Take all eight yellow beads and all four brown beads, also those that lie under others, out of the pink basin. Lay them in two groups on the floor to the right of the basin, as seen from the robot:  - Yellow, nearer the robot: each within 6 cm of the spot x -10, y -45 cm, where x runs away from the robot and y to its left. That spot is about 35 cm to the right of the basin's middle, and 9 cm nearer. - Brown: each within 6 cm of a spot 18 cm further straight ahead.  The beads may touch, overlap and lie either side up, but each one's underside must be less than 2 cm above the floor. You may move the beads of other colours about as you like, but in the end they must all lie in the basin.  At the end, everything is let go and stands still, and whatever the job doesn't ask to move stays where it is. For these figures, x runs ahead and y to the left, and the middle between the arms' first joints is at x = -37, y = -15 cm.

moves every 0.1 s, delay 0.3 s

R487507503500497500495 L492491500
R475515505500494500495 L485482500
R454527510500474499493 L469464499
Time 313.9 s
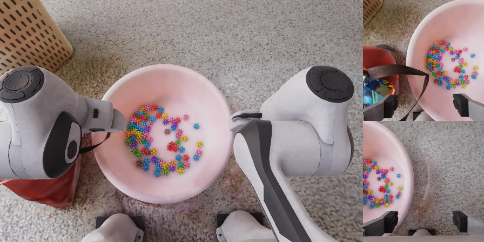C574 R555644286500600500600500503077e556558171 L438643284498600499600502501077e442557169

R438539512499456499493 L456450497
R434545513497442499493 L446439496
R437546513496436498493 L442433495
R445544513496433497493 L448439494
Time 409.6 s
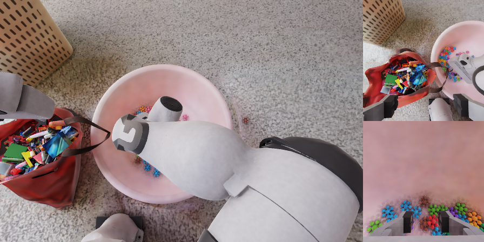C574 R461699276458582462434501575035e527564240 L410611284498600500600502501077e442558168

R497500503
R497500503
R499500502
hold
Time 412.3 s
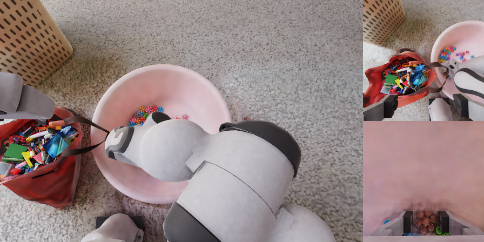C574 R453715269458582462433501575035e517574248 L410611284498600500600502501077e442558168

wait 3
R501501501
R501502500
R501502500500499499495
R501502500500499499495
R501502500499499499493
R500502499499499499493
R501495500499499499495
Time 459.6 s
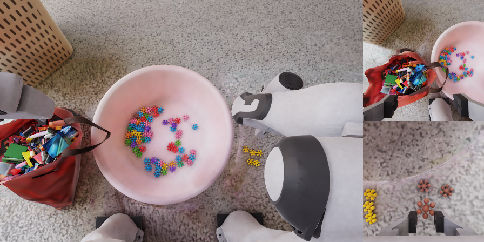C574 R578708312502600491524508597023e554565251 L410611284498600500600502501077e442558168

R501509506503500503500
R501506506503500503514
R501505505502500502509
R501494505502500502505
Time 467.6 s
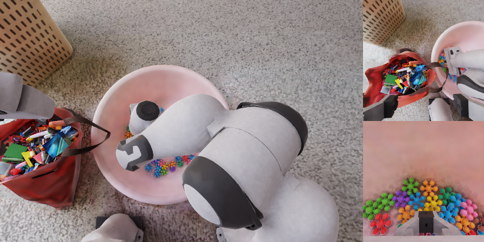C574 R453715297470595495479498598000e525580260 L410611284498600500600502501077e442558168

R552501487
R547498487
R545496488
R500500500500500500500
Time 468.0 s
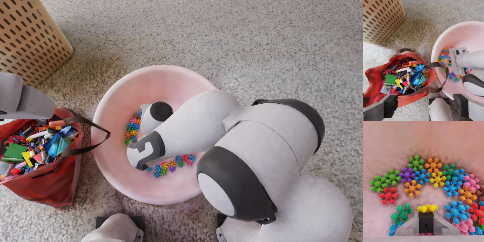C574 R464717297470595495480499598000e530579262 L410611284498600500600502501077e442558168

hold
R491500500
R492500500
R494500500
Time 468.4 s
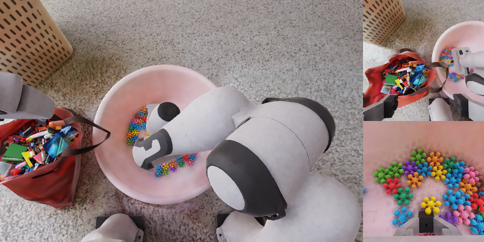C574 R467717297469595495480499598000e533579263 L410611284498600500600502501077e442558168

R501499498
R506498496
R512497493498501499500
R518495491498501498500
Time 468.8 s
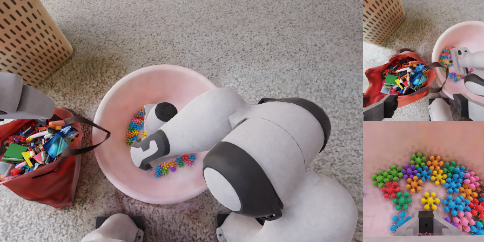C574 R465717297469595496479498598000e532579262 L410611284498600500600502501077e442558168

R526494488498501498500
R534493486497501497500
R541493486497501497500
R546493487498500497500
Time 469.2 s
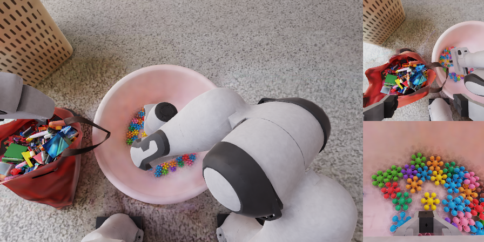C574 R465717297469595496479498598000e533579262 L410611284498600500600502501077e442558168

R543493489
R500500500500500500500
R500500500
R498500500
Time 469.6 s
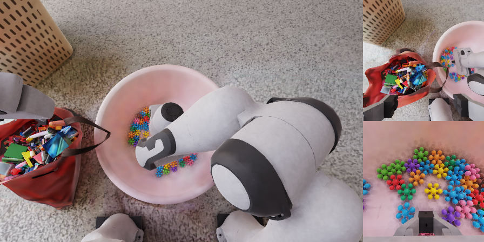C574 R470717296470595495481499598000e535578263 L410611284498600500600502501077e442558168

hold
hold
R500493500
R500485500
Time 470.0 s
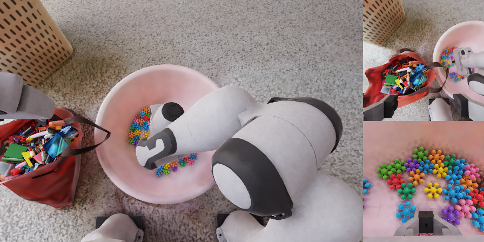C574 R470717297470595495481499598000e535578262 L410611284498600500600502501077e442558168

R503472500500513494500
R506460500500527489500
R510454498499542482537
R511451495498546480537
R508455492498539484527
R512460491497537487505
R519468492495536488500
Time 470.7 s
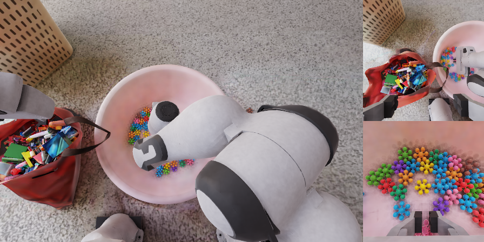C574 R472713299480598500507501600021e528574254 L410611284498600500600502501077e442558168

R527476494494530490500
R526479496495522492500
R519483495497513495500
R513486494498507497500
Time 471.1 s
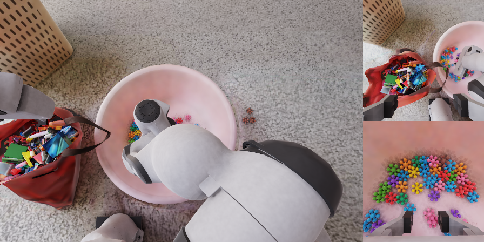C574 R472704298494600503543500590035e520567239 L410611284498600500600502501077e442558168

R509488493499504498500
R507489492
R507489492
R507489492
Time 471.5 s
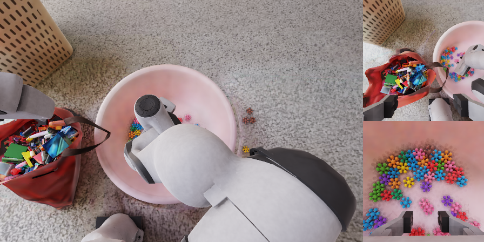C574 R476702299499600501555500583035e521565237 L410611284498600500600502501077e442558168

R507490492
R506492493
R505495494
R503498496
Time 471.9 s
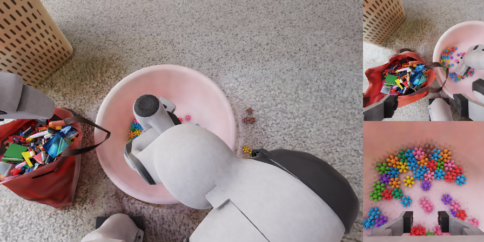C574 R477701298500600500556500583035e522565236 L410611284498600500600502501077e442558168

hold
R500502501
R499503502
R498503502
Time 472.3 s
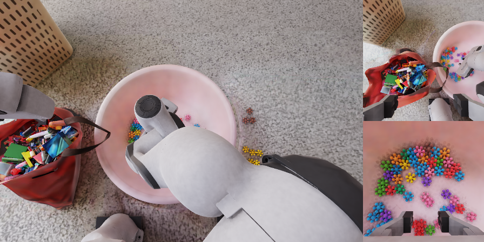C574 R478699297500600500557500582035e524563234 L410611284498600500600502501077e442558168

R498503502
R498503502
R498503502
R498503502
R498503502
R498502502
R493505505502489503496
R487507508503479506500
R482509510504464511500
R486508510503469511500
R487509512503465513500
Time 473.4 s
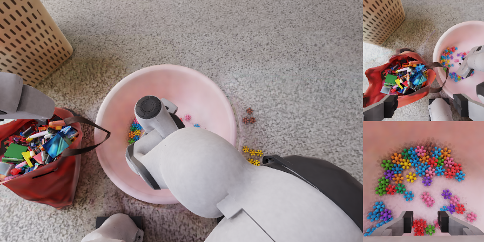C574 R477699296500600501553499585031e524563235 L410611284498600500600502501077e442558168

R491506512502473511500
R488506511501466513500
R490504509500473511500
R486506510500464515500
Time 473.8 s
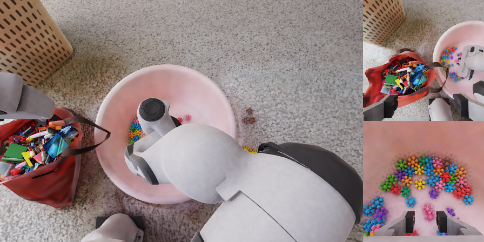C574 R473701298489599502522500598030e525565239 L410611284498600500600502501077e442558168

R483509511497455518500
R480512510495446521500
R481518508492449520500
R481522507491455518500
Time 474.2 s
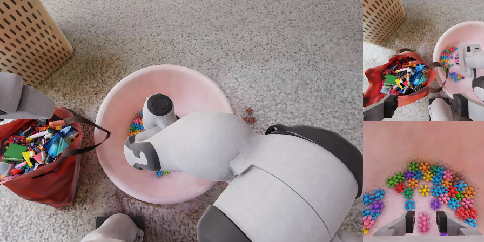C574 R470703298479598497488501599030e530567246 L410611284498600500600502501077e442558168

R482525503493471513500
R482525500496483509500e507530532
R484520498498492506500
R487514498499495504500
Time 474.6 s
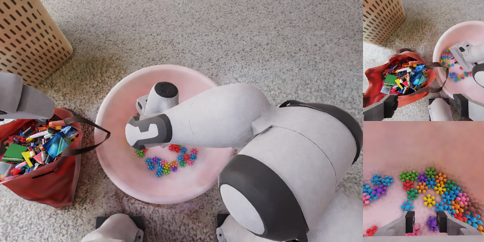C574 R466707299471593477442502581030e537573258 L410611284498600500600502501077e442558168

R491509501501497504500
R493506503501498503500
R494504504502498503500
R495505503501498503500
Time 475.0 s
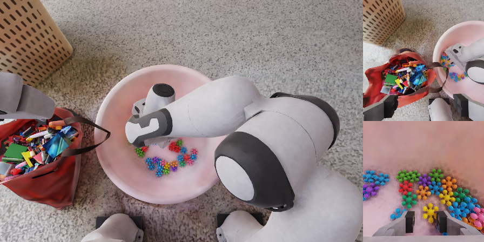C574 R463715297470591470435503576030e537580265 L410611284498600500600502501077e442558168

R495504504501498503500
R496504503501498503500
R496504503501498503500
R496504503501498503500
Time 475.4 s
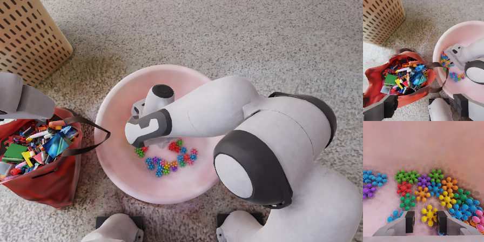C574 R462715296469591471435502576030e537581266 L410611284498600500600502501077e442558168

R496504503501498503500
R497504503
R498503503
R500503501
R501503500
R501503500
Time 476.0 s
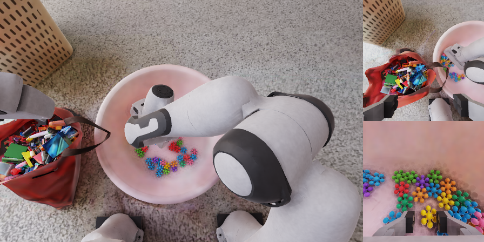C574 R461716297468590471433500575030e537582266 L410611284498600500600502501077e442558168

R501503500
R501503500
R501503500
R501502500
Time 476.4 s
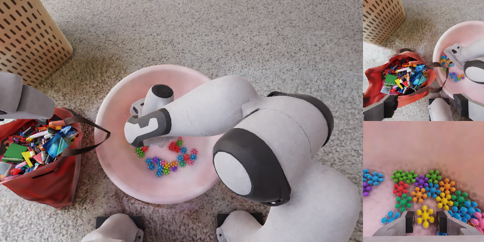C574 R461716297468590471433500574030e537582266 L410611284498600500600502501077e442558168

R501502500
R501502500
R501502500
R500503501499501500506
R500503501499501500506
R499503502499501500516
R499503502499501500513
R499503503499501500524
R499503503499501500516
R499503502499501500523
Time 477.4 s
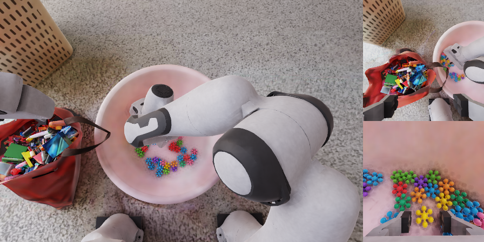C574 R460716298468590472433500574044e537582266 L410611284498600500600502501077e442558168

R500501502499501500512
R504492504499501499509
R508483507
R513472509
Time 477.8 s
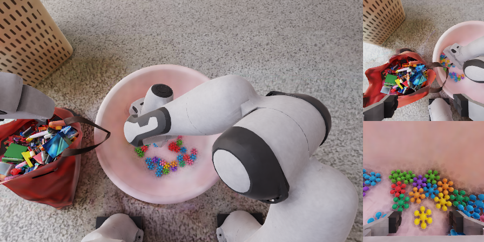C574 R460716298467590471433499574072e537583267 L410611284498600500600502501077e442558168

R518462509
R519459507499500499495
R519458504500499499495
R516466499500499499493
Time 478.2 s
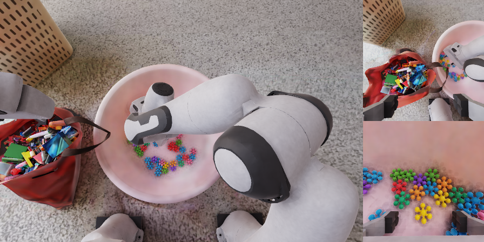C574 R460715300467590471434499575076e537582267 L410611284498600500600502501077e442558168

R513475494500499498493
R511481491500500498493
R510485489499500498493
R510485490499500498493
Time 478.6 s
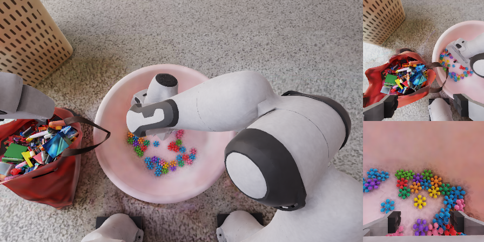C574 R463708304466590471434499575063e541579265 L410611284498600500600502501077e442558168

R510485491500500498493
R509484494
R507485498501501499493
R504487501
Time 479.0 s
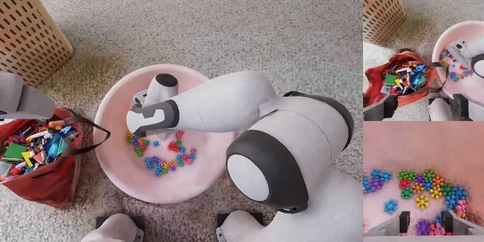C574 R464708302467590470433500574048e541578264 L410611284498600500600502501077e442558168

R502492502
R500497502
R498501501
R498504501
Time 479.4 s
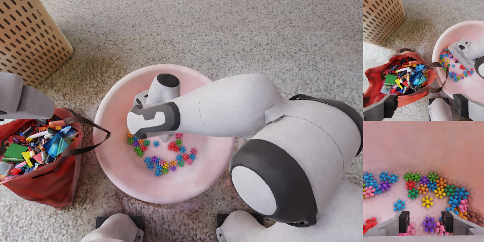C574 R466704301468590471434501575045e541575261 L410611284498600500600502501077e442558168

R497504501
R497504502
R497504502
R497504502
R497504502
R497503502
R497502503
R497501504
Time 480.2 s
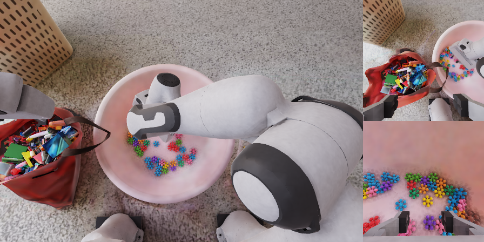C574 R466703301468590471434500575045e542574260 L410611284498600500600502501077e442558168

R498500504
R498500503
hold
hold
